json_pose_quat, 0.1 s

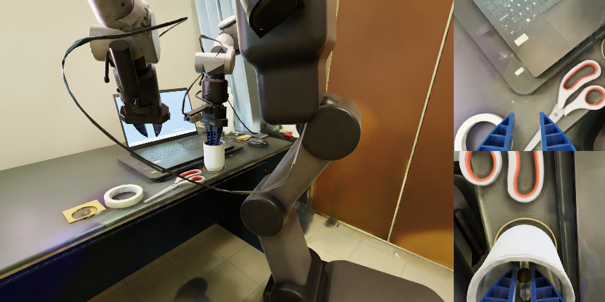R 229 -9 84, 4 8 -100, 91 -42 0, 12. L 310 205 179, 32 -47 -82, -82 -58 1, 22. Camera -188 720 378, 42 -84 -35, -90 -44 0
{"right": {"position": [0.229, -0.009, 0.084], "rotation": [0.025, -0.843, -0.536, -0.038], "gripper": 0.012}, "left": {"position": [0.310, 0.205, 0.179], "rotation": [0.141, 0.847, -0.439, 0.264], "gripper": 0.022}}

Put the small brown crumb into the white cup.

{"right": {"position": [0.228, -0.009, 0.079], "rotation": [0.025, -0.842, -0.538, -0.036], "gripper": 0.006}, "left": {"rotation": [0.141, 0.847, -0.439, 0.265], "gripper": 0.021}}
